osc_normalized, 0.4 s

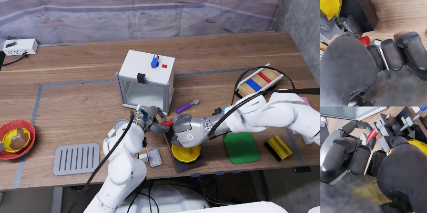R 408 -81 112, 62 14 -77, 21 -98 0, 12, tips -28 -146 245, -27 -167 246, -8 -135 152, 11 -139 143, 32 -146 135. L 454 -33 101, -1 -61 -79, 92 30 -25, 13, tips -19 155 236, -19 177 238, 0 141 147, 18 145 139, 35 150 128. Camera 36 32 885, 53 -5 -84, -10 -100 0

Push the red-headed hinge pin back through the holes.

[0.005, -0.003, 0.000, -0.004, -0.002, -0.002, 0.29, 0.000, 0.000, 0.000, 0.000, 0.000, 0.000, 0.000, 0.000, 0.000, 0.000, 0.000, 0.000, 0.000, 0.000, 0.000, 0.004, 0.011, 0.005, 0.001, -0.005, 0.014, 0.29, 0.000, 0.000, 0.000, 0.000, 0.000, 0.000, 0.000, 0.000, 0.000, 0.000, 0.000, 0.000, 0.000, 0.000, 0.000]
